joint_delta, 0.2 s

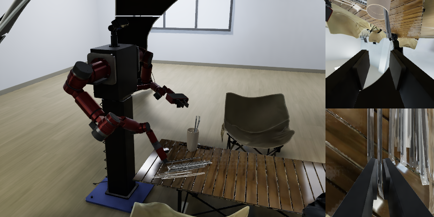R joints 144 -78 -19 73 35 -41 -126, 409 -158 35, 33 27 -91, 62 -79 -1, 7. L joints -71 -66 134 -119 33 14 133, 425 218 286, 75 -63 -21, 61 78 -16, 31. Camera 952 -1674 976, -32 88 -34, 94 34 0

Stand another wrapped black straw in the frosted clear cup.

R516542554578542467535498 L500500500500500500500499
